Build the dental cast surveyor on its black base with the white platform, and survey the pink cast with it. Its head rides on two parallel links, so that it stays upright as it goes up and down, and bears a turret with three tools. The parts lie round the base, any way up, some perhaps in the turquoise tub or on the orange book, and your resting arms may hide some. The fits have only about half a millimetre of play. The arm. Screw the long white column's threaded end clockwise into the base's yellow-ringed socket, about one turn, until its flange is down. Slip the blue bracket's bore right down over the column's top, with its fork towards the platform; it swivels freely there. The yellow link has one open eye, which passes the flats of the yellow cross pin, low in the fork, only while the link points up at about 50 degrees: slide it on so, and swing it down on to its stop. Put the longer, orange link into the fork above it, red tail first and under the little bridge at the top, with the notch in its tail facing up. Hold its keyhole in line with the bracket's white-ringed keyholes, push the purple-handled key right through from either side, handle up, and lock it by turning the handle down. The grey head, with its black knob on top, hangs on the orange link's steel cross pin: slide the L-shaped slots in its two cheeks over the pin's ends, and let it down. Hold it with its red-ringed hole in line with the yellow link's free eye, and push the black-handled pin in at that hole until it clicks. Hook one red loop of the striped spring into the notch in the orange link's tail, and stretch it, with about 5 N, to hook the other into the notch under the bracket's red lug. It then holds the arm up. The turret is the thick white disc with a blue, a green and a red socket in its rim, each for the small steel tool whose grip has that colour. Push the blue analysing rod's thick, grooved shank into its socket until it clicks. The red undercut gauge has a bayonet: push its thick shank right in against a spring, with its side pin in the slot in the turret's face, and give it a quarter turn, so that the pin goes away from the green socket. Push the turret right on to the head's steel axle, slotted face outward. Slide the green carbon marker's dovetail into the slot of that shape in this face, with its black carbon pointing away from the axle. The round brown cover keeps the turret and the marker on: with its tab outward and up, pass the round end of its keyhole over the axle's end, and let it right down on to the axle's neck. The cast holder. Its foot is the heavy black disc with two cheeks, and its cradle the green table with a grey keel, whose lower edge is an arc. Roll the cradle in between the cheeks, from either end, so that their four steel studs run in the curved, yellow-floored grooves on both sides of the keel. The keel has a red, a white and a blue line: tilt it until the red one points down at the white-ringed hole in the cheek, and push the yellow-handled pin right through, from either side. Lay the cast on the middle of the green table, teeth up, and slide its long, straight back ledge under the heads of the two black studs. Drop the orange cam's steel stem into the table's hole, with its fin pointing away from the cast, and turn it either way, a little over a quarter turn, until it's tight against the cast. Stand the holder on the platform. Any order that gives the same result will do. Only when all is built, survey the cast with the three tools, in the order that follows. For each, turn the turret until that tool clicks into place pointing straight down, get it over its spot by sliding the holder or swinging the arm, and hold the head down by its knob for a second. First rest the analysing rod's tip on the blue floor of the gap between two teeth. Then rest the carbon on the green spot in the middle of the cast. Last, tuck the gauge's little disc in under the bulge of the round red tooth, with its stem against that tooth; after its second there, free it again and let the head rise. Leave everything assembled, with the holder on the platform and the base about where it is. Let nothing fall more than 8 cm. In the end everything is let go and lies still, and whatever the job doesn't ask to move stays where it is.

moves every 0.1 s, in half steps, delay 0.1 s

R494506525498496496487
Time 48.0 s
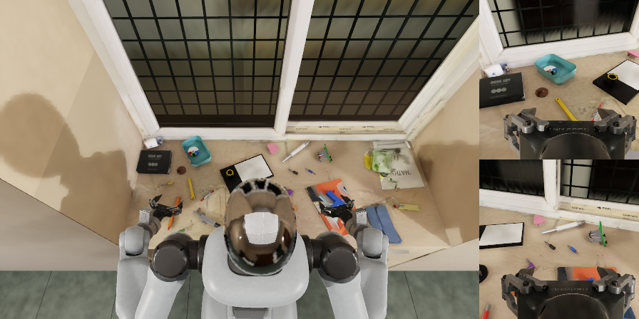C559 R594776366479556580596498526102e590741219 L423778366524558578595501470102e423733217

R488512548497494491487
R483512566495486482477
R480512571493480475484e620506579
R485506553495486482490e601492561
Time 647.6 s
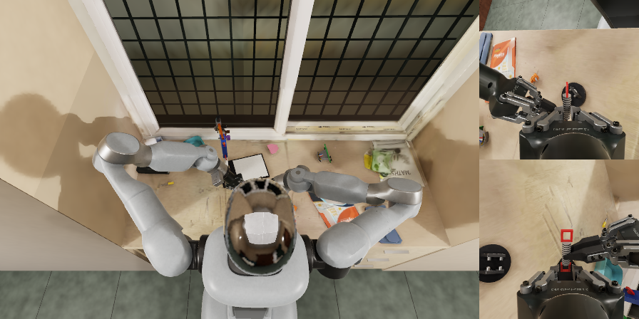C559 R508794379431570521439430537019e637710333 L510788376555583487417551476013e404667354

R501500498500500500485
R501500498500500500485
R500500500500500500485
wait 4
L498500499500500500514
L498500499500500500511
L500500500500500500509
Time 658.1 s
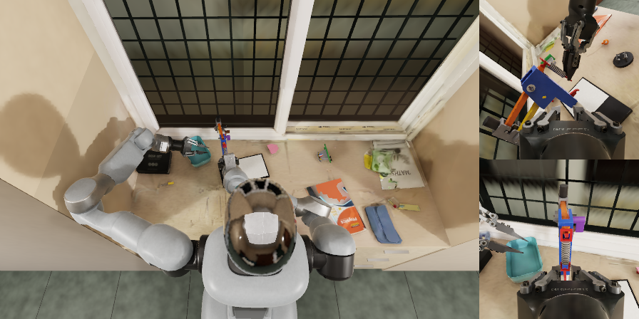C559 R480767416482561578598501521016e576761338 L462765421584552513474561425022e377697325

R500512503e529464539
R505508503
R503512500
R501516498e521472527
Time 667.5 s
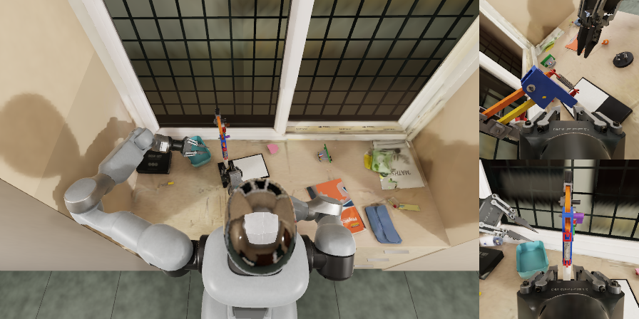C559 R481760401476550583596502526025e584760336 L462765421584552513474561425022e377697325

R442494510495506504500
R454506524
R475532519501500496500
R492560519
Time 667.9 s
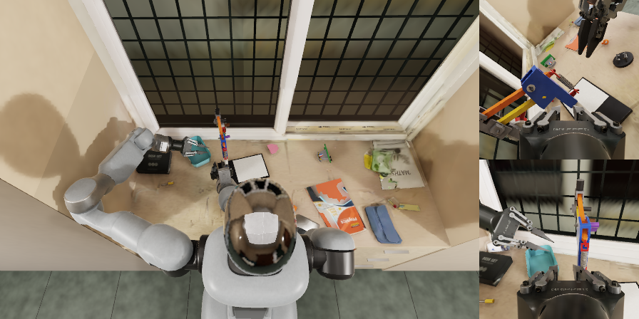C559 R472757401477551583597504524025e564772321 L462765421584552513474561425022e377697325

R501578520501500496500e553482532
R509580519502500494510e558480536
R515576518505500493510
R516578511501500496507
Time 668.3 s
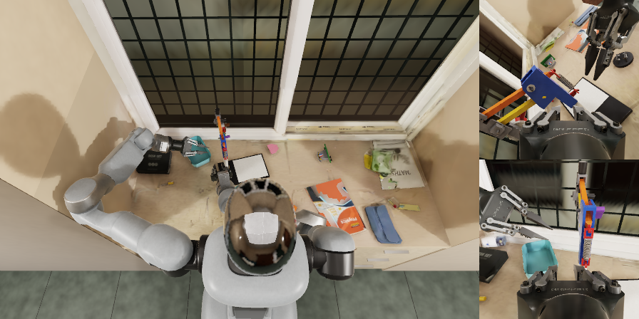C559 R471768405478550584597503524027e572769326 L462765421584552513474561425022e377697325

R519580508500500497512
R522580510500500497510
R523582509499500494507
R524580512501500496512
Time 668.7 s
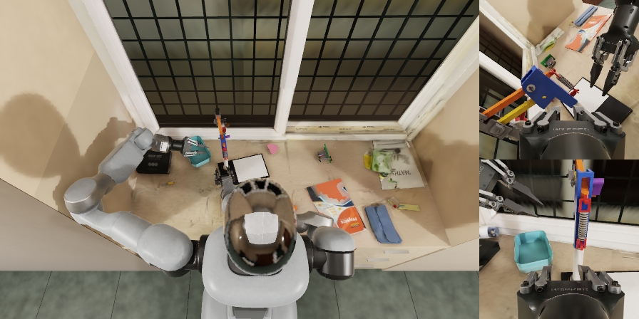C559 R474784408478549584597502524043e580769325 L462765421584552513474561425022e377697325

R522580510500500497511
R525582513500500497507
R519574518
R518564520
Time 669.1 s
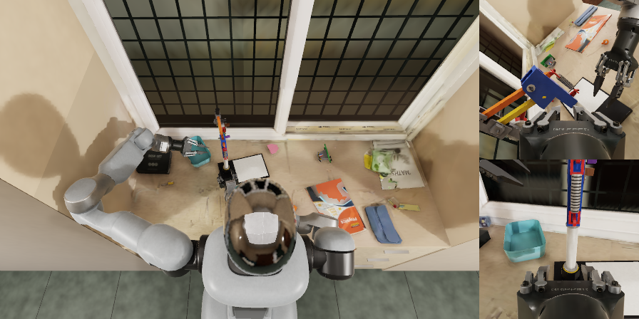C559 R478798411478548585597501524053e584769323 L462765421584552513474561425022e377697325

R513550519
R512542518
R506530519
R502520518
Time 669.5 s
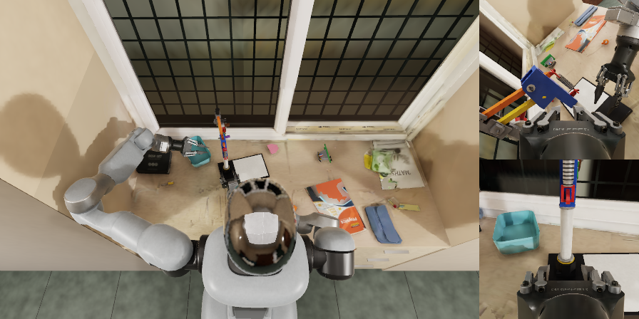C559 R480806414478549585597501524053e585768323 L462765421584552513474561425022e377697325

R496514517
R492510514
R496510512
R496508512
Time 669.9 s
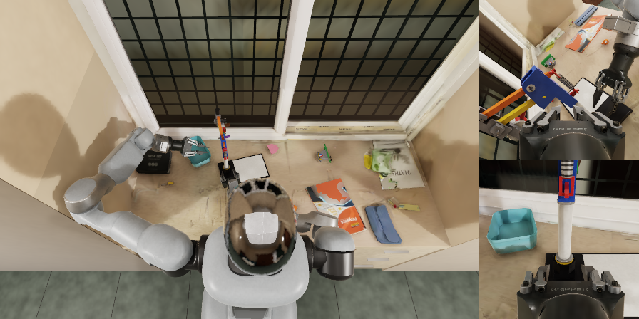C559 R480810418479549585597500524053e584768325 L462765421584552513474561425022e377697325

R498508510
R495508511
R495506507
R498504503
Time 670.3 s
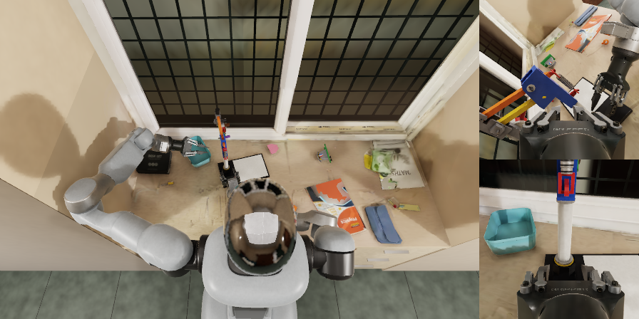C559 R479811420479549585597500524053e583768325 L462765421584552513474561425022e377697325

Re500494510
Re500494510
hold
R503504500
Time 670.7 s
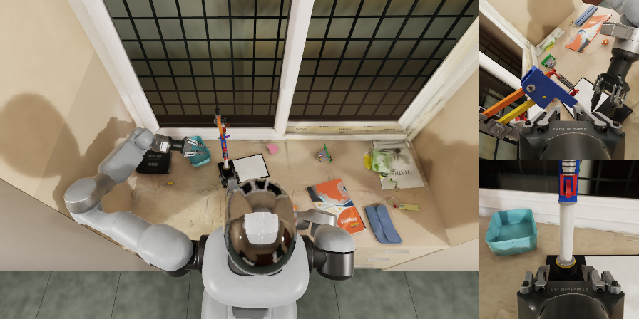C559 R478810420478549585597500525053e583767327 L462765421584552513474561425022e377697325

R504504498
R503504500
hold
hold
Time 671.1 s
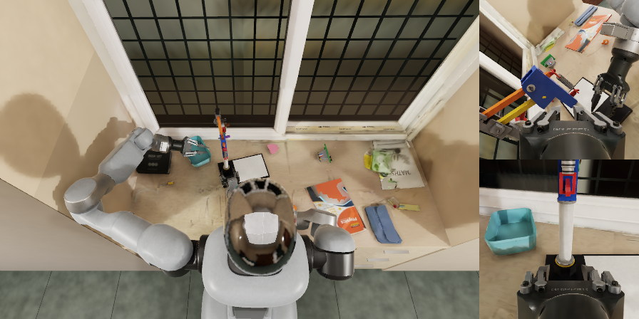C559 R479811420479549585597500524053e583767327 L462765421584552513474561425022e377697325

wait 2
R498506506
R495508511
R494506513
R492504511
R495504511
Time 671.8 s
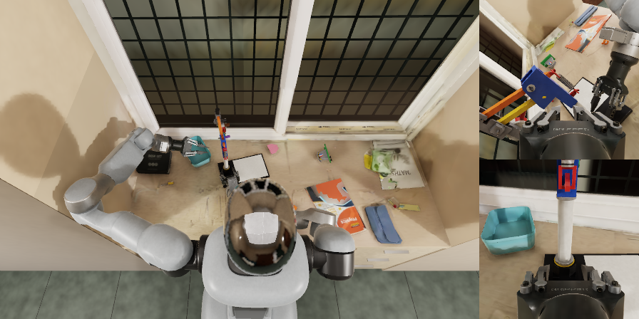C559 R479813422479549585597500524053e582767328 L462765421584552513474561425022e377697325

R493504510
R492504511
R493504510e496492517
R495502507e500492514
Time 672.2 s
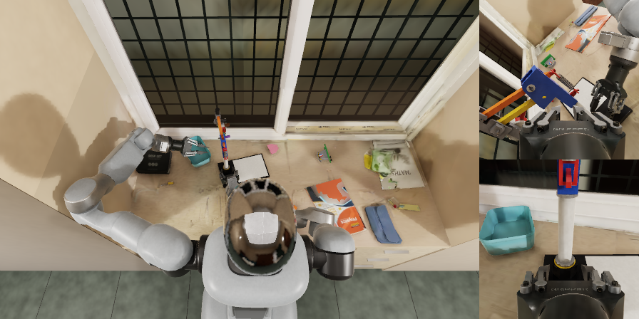C559 R478814424479549585597500524053e581767328 L462765421584552513474561425022e377697325

R498498503
hold
hold
hold
R498498499500498500460
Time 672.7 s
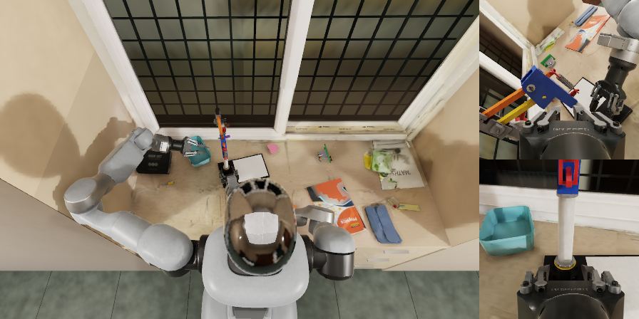C559 R478814425479549585597500524053e581766330 L462765421584552513474561425022e377697325

R498498499500498500460
R498498499500500500460
R500500500500500500461
R500500500500500500461
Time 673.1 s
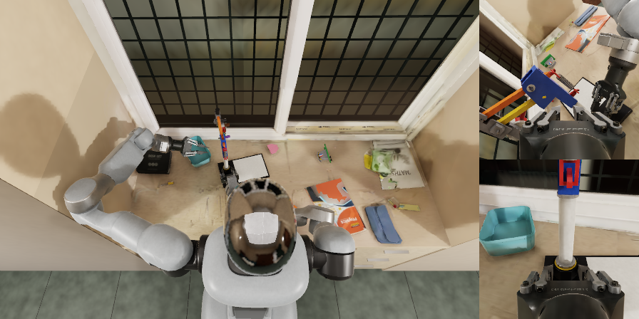C559 R478814424479549584597500525040e581766330 L462765421584552513474561425022e377697325

R500500500500500500461
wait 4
R502500494500496500490
R506500487500494500490
R509500484500492500490
R509500484500492500490
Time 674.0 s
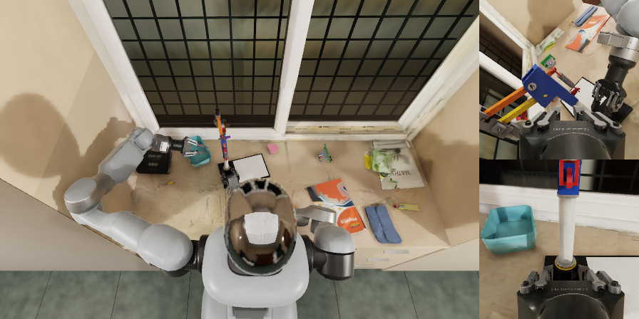C559 R478814423476549584596500527040e583765330 L462765421584552513474561425022e377697325

R509500484500492500490
R510500482500492500490
R510500482500492500490
R509500484500492500490
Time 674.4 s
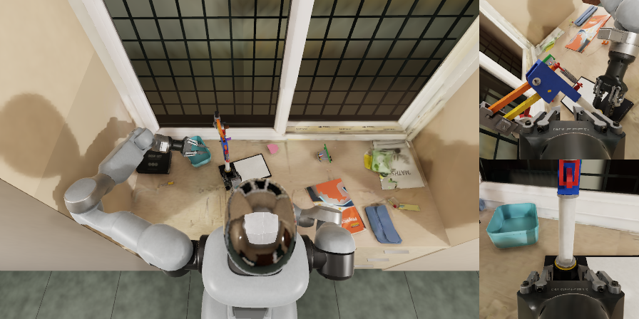C559 R480814420472549582595500533040e588764329 L462765421584552513474561425022e377697325

R510500485500492500490
R509500487500494500490
R508500489500496500490
R507500490500496500490
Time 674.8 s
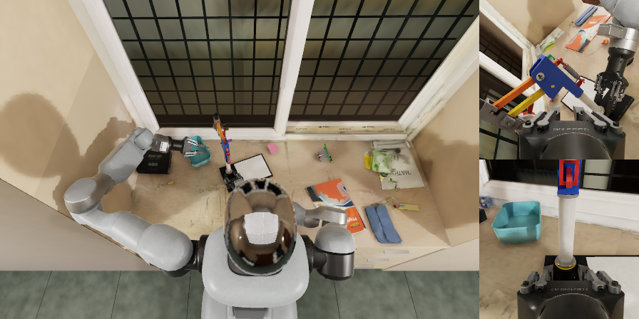C559 R481814417468549581593500537040e593763328 L462765421584552513474561425022e377697325

R506500487500494500490
R508500489
R505500493
hold
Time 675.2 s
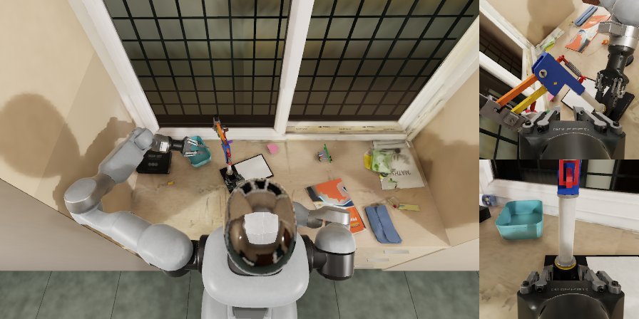C559 R482814416465549580592500540040e596762328 L462765421584552513474561425022e377697325

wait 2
R501500498500498500514
R501500498500498500509
R501500498500500500508
hold
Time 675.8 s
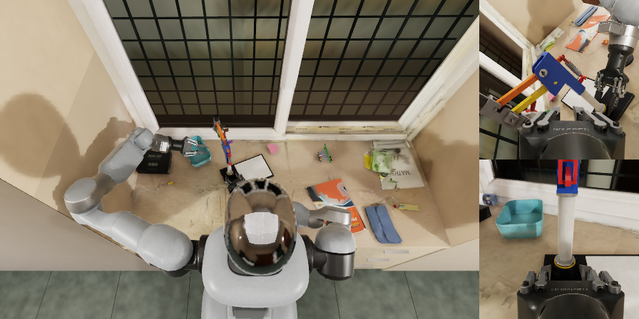C559 R483814415465549580592500540047e596762328 L462765421584552513474561425022e377697325

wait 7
R510486475
R520470450
R529464437498496499500
R528464439
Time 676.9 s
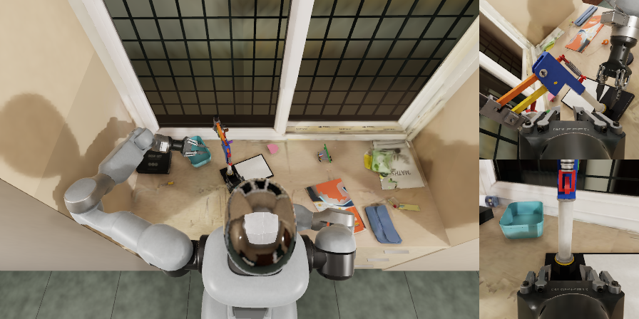C559 R485810409465549580592500540048e600762325 L462765421584552513474561425022e377697325

R527470451497496498500e537496468
R530472450493492495500e544488472
R540468453492490494500
R546464452491486491500
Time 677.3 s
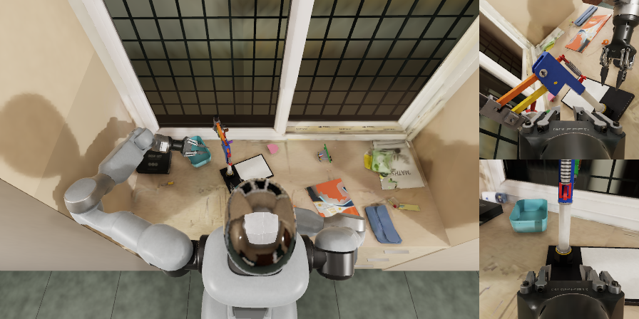C559 R491805398463553576590499544048e609759320 L462765421584552513474561425022e377697325

R528474471495492494500
R531476473492490494500
R542476461487484491500
R554468462488482489500
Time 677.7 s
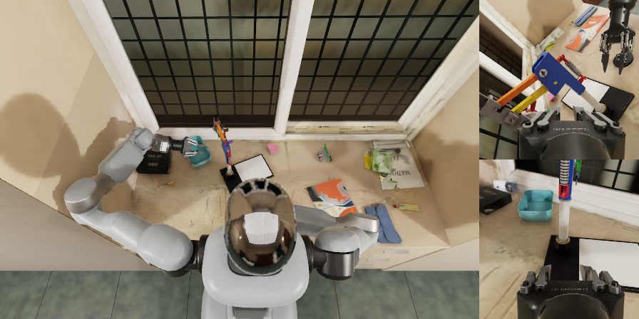C559 R498801390460560569586498552048e619752319 L462765421584552513474561425022e377697325

R550470459488480489500
R556472458486480488500
R548478470489484488500e550424516
R548480470489482488500e547416520
